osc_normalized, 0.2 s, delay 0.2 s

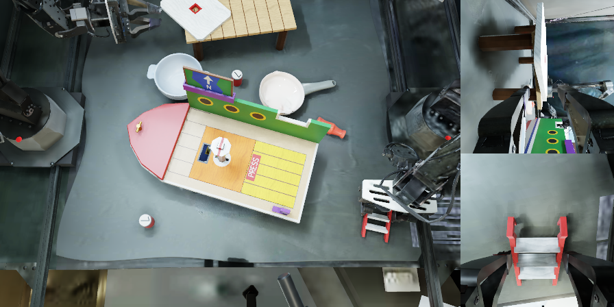R -206 -328 15, -17 2 -99, -22 -98 1, 57. L 256 192 110, 25 -96 -12, 1 -12 99, 31. Camera -313 20 825, 30 -1 -95, 0 -100 1

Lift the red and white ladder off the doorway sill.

[0.002, 0.003, 0.017, 0.000, 0.000, 0.000, -1.00, -0.135, -0.008, 0.061, 0.137, -0.166, 0.000, -0.01]
